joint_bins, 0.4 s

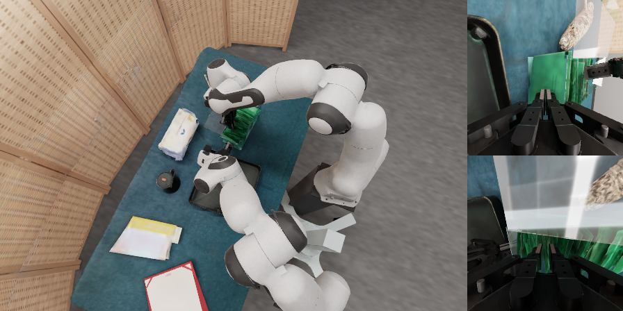R joints -16 24 5 -114 10 117 -60, 522 -307 107, -28 25 -93, -7 -97 -24, 11. L joints -18 37 -21 -111 -82 150 -2, 489 -220 66, -2 -76 -64, -2 -64 77, 1. Camera 313 155 1272, 12 -27 -96, -92 -39 0

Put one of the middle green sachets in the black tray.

128 131 128 129 128 129 128 33 128 128 128 128 128 128 128 0
